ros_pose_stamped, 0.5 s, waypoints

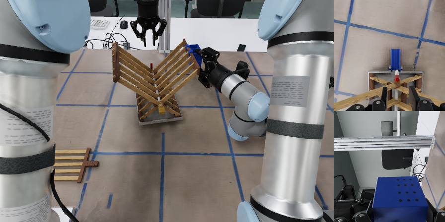R 589 -124 214, 86 52 0, -1 0 -100, 67. L 687 57 224, 6 2 -100, 22 -98 -1, 33. Camera -88 -10 630, 70 -1 -72, 0 -100 1
right_pose: {position: {x: 0.5892, y: -0.1239, z: 0.2139}, orientation: {x: -0.616, y: 0.350, z: -0.344, w: 0.616}}
right_gripper: {position: 0.0669}
left_pose: {position: {x: 0.6867, y: 0.0574, z: 0.2241}, orientation: {x: -0.993, y: -0.111, z: -0.030, w: 0.006}}
left_gripper: {position: 0.0328}

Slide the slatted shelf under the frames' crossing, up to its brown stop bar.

right_pose: {position: {x: 0.5619, y: -0.1394, z: 0.2146}, orientation: {x: -0.616, y: 0.349, z: -0.349, w: 0.614}}
right_gripper: {position: 0.0824}
left_pose: {position: {x: 0.5587, y: 0.0986, z: 0.3084}, orientation: {x: -0.948, y: -0.312, z: -0.043, w: 0.057}}
left_gripper: {position: 0.0379}
